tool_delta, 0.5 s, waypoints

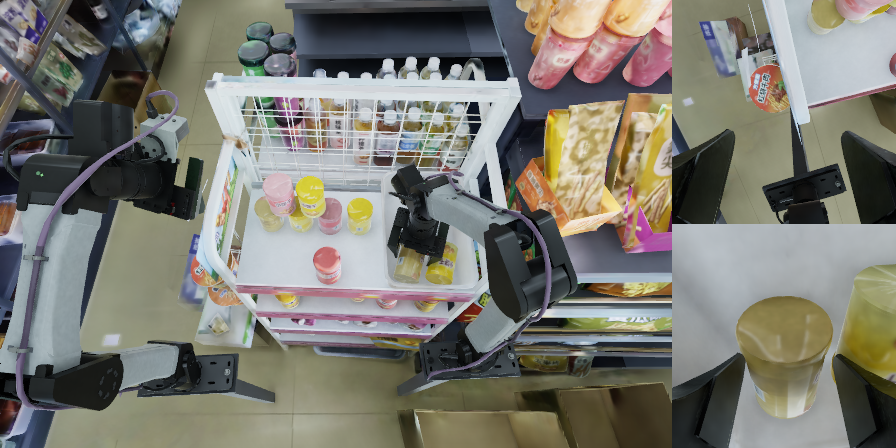R 176 849 352, 9 99 6, 94 -6 -32, 73. L -298 582 356, 16 82 55, 95 1 -30, 86. Camera 896, -1 89 46, 100 1 0

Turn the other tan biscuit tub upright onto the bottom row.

R505495510501500500499 L500500500500500500501
